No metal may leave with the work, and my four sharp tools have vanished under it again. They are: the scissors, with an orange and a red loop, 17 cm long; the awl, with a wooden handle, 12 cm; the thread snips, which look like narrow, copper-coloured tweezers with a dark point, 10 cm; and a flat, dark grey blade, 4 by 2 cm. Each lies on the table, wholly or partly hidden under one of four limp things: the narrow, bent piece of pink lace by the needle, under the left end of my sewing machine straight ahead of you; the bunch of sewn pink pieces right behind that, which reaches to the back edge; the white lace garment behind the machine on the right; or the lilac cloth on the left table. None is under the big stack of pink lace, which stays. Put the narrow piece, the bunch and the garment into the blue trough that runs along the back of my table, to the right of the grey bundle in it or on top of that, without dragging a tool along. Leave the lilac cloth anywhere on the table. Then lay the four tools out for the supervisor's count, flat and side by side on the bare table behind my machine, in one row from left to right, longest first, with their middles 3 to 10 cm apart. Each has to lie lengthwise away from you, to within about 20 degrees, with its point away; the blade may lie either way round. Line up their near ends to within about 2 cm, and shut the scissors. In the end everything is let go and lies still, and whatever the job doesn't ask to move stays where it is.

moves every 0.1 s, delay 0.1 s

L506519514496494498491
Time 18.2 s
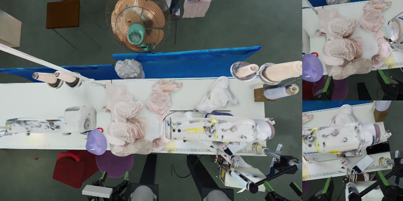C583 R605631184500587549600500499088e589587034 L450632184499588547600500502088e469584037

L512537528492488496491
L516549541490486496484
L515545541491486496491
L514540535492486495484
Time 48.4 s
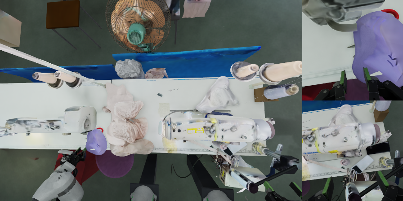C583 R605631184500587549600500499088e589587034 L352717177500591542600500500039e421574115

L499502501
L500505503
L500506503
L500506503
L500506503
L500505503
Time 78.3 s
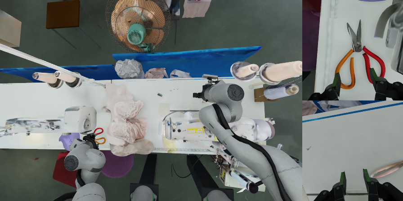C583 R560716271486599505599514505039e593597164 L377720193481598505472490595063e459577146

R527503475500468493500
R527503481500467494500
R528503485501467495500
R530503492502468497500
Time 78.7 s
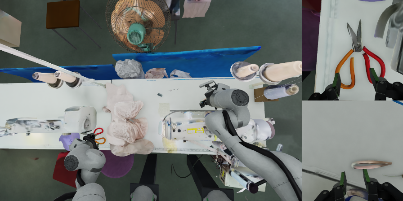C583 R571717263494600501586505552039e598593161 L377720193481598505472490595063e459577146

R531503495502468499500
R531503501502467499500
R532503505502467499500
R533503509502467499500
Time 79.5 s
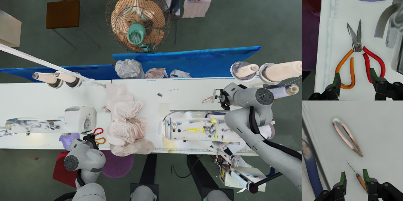C583 R598719267497600504503496600039e613598160 L377720193481598505472490595063e459577146

R525502507501476499500
R516502505501483499500
R511502504501488500500
R504500501500494500500
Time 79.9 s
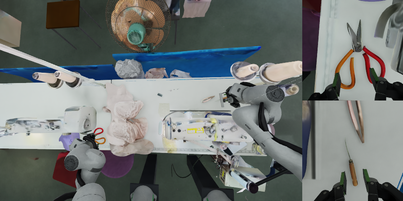C583 R608720270497600505472495596039e619601161 L377720193481598505472490595063e459577146

hold
hold
hold
hold
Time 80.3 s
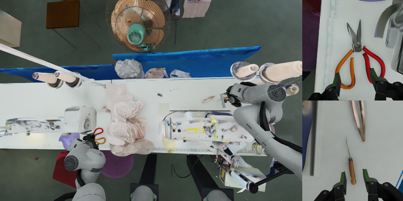C583 R608720270496600504469495595039e619602161 L377720193481598505472490595063e459577146

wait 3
R501503499498500499500
R502506498497499498500
R502507500497499498500
R501507501497499498500
R502507500497499498500
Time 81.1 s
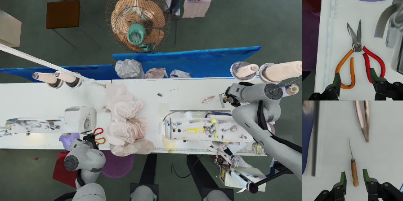C583 R609722269499600501468499595039e618604162 L377720193481598505472490595063e459577146

R501506501
R500507501
R501507501
R501507502
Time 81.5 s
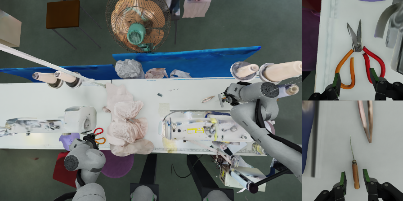C583 R609724269500600498467502595039e617605163 L377720193481598505472490595063e459577146

R500506502
R500505502
R500504501
R501504501
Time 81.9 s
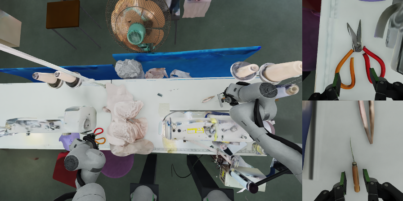C583 R609726269500600498467502595039e618607164 L377720193481598505472490595063e459577146

R501504501
R500504502
R500504502
R500500500
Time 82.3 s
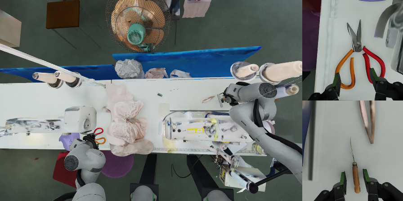C583 R609727269500600498467502595039e618607164 L377720193481598505472490595063e459577146

R500500500
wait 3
R500499500500500500474
R500499500500500500474
R500499500500500500464
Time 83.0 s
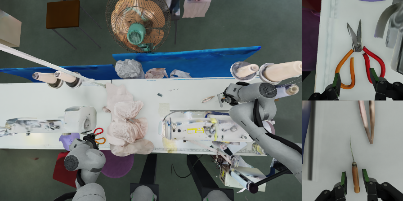C583 R609727269500600499467501595031e618607164 L377720193481598505472490595063e459577146

R500500500500500500473
R500500500500500500483
R500500500500500500490
R500500500500500500490
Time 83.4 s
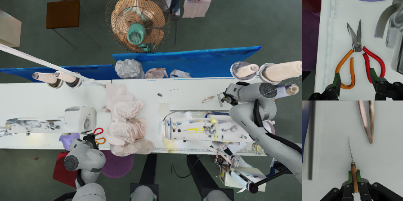C583 R609727269500600499467501595010e617606164 L377720193481598505472490595063e459577146

R500500500500500500490
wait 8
R500485500
R500470500
R482470492501514498490
R464483485501527497490
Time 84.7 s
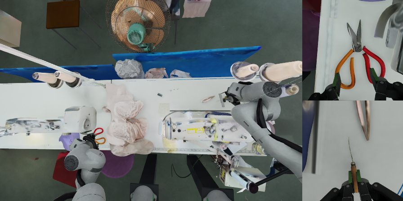C583 R609719269501600499472501596010e616603162 L377720193481598505472490595063e459577146

R452496482502531495490
R456493486502532494490
R459490490502532494490
R456494493502531495490
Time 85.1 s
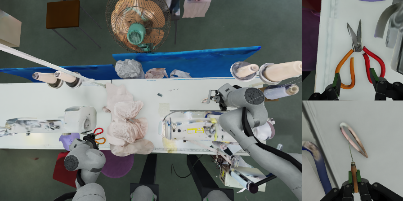C583 R591715263507600500517499599010e605593160 L377720193481598505472490595063e459577146

R455498499501531497490
R458498503500532499490
R458499510499532501490
R455502513499532501490
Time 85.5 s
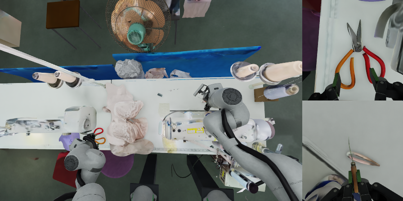C583 R573714261509600497560497580010e594593161 L377720193481598505472490595063e459577146

R454503516499532501490
R454502516499532500490
R454501516498531501490
R454502516498531501490
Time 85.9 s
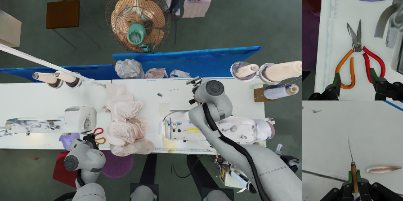C583 R553715266505600492590499543010e584601166 L377720193481598505472490595063e459577146

R457505516499531501490
R461506514499530500490
R477518508499517500490
R490528505500504500490
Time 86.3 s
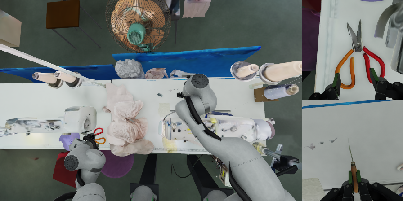C583 R536717271500599490600500502010e575612170 L377720193481598505472490595063e459577146

R500524503
R500512502
R500501501
R500504500
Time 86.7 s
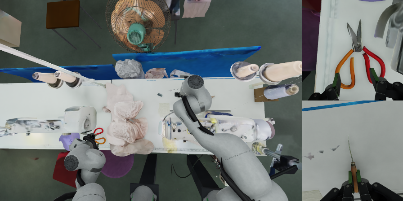C583 R534725272500599490600500500010e573618172 L377720193481598505472490595063e459577146

R501506500
R500504501
R500503501
R500503501
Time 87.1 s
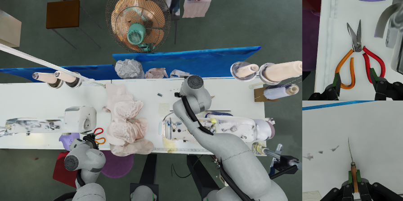C583 R534725272500599490600500500010e573618172 L377720193481598505472490595063e459577146

R501503500
R501502500
R501502500
hold
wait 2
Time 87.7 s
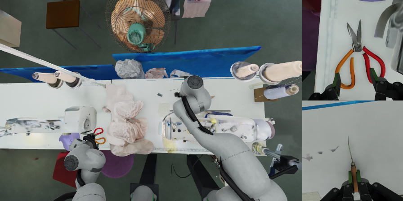C583 R535726272500599490600500500010e573618172 L377720193481598505472490595063e459577146

hold
hold
R499500500500500500514
R499500500500500500510
R499500500500500500510
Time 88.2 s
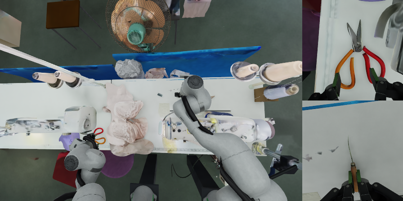C583 R535726272500599490600500501014e573619172 L377720193481598505472490595063e459577146

hold
hold
hold
hold
